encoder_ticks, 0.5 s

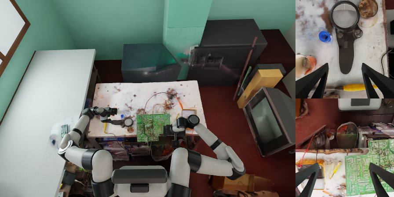R joints -3 73 -5 -141 -24 -50 -91, 313 -180 160, 2 1 -100, 2 100 1, 89. L joints -35 50 -41 -77 -1 -4 -69, 478 254 67, -3 -45 -89, -100 5 0, 59. Camera -83 -45 1239, 53 2 -85, 0 -100 -3
2012,2882,1988,439,1774,1477,1012,89,1650,2623,1587,1172,2040,1997,1258,59

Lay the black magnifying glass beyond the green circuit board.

2012,2882,1988,439,1774,1477,1012,89,1674,2595,1594,1201,2014,1979,1274,60
